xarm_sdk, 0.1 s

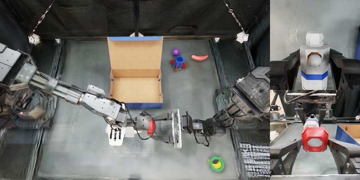R -111 -68 95, 1 100 -2, 100 -1 1, 55. L -120 74 91, -2 3 -100, 100 -2 -2, 48. Camera -295 -15 828, 43 2 -90, 1 -100 -2
right.set_servo_cartesian([-111.2, -67.8, 94.6, 153.2, -88.7, 116.0])
right.set_gripper_position(764)
left.set_servo_cartesian([-119.9, 74.4, 90.9, -179.0, -1.5, 89.1])
left.set_gripper_position(663)

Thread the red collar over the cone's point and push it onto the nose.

right.set_servo_cartesian([-120.2, -64.8, 92.7, 194.7, -89.8, 75.4])
right.set_gripper_position(617)
left.set_servo_cartesian([-124.0, 75.2, 92.4, -179.0, -0.9, 90.6])
left.set_gripper_position(464)
